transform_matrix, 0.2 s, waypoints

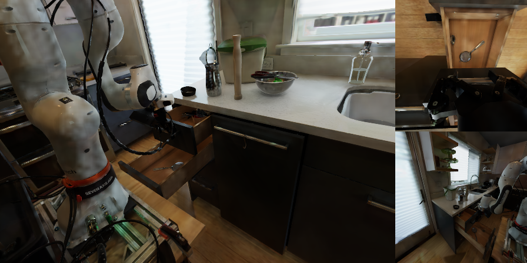R 369 106 -94, 15 3 -99, 0 100 3, 85. Camera -100 -567 370, 62 61 -50, 64 -76 -13
matrix: -0.988 -0.003 0.154 0.369 0.002 1.000 0.031 0.106 -0.154 0.031 -0.988 -0.094; gripper: 0.085

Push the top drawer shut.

matrix: -0.972 0.002 0.234 0.425 0.015 0.999 0.051 0.108 -0.234 0.053 -0.971 -0.094
